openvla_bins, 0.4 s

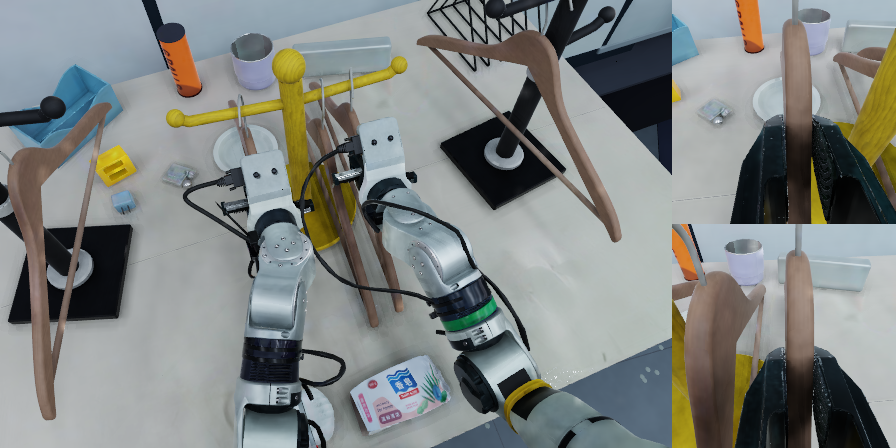R 30 -103 697, -29 -63 72, 95 -26 16, 12. L -104 -64 670, -31 -63 71, 95 -25 19, 12. Camera 697, 0 -50 -86

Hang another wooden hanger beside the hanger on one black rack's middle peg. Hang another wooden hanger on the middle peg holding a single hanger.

160 110 125 128 128 128 0 86 132 113 128 129 129 0
